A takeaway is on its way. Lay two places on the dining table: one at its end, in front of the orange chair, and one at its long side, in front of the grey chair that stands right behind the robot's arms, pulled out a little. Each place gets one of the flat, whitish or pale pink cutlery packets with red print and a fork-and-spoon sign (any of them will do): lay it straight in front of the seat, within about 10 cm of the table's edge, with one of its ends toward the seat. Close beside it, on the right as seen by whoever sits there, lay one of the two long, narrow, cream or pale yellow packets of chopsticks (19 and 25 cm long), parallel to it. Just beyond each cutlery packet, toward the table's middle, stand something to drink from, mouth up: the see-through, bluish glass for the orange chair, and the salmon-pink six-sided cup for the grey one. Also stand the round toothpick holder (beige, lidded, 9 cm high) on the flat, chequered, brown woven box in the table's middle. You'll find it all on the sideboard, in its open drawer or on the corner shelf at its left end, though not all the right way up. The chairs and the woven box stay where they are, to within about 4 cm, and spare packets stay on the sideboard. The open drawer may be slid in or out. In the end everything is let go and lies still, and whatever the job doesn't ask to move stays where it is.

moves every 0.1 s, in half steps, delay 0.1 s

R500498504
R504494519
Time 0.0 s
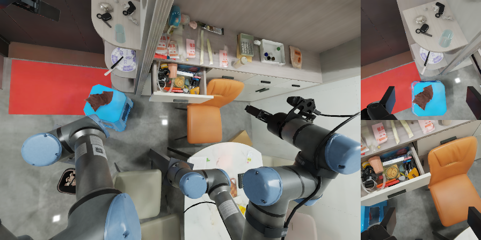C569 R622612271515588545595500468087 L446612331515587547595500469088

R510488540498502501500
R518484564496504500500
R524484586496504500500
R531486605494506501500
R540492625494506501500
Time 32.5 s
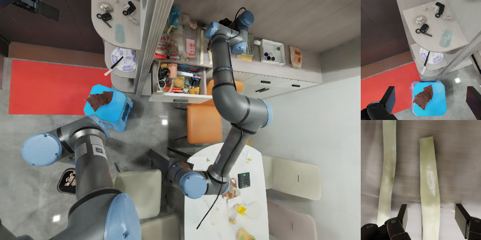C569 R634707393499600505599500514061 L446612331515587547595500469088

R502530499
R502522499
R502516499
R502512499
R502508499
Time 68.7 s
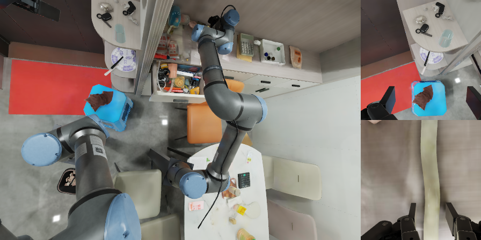C569 R618712400500599512600500498032 L446612331515587547595500469088

R500500500500500500475
R500500500500500500484
R500502500500500500484
R500502500500500500484
R500490496
R498478492
R497468488
R497462490
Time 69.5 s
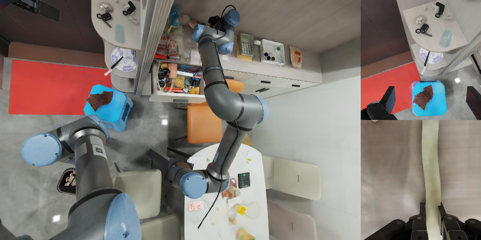C569 R618710399500599512600500498016 L446612331515587547595500469088

R497462488
R497462488
R497464488
R497464490
R498472492
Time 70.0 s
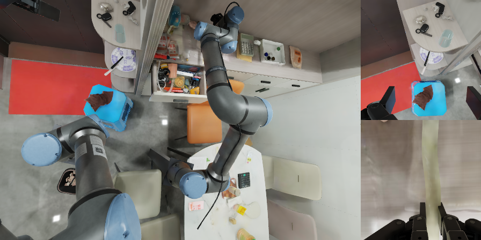C569 R617704396500599512600500498016 L446612331515587547595500469088

R498482497
R499492498
R500494500
R500494500
R498494501
R500494500
R500494500
R500494500
hold
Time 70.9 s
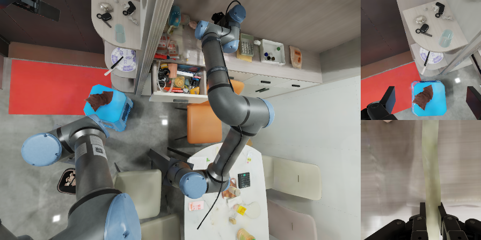C569 R617701395500599512600500498016 L446612331515587547595500469088

hold
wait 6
R515500493
R557496475500506500490
R620488444500512500490
R684482406500520500490
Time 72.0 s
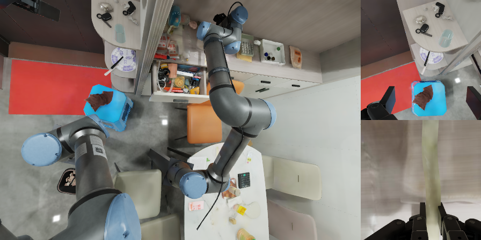C569 R623700392501599512600500497016 L446612331515587547595500469088

R729478364500526500490
R761476317500532500490
R673482368500522500490
R677482337500524500490
R695482282500528500490
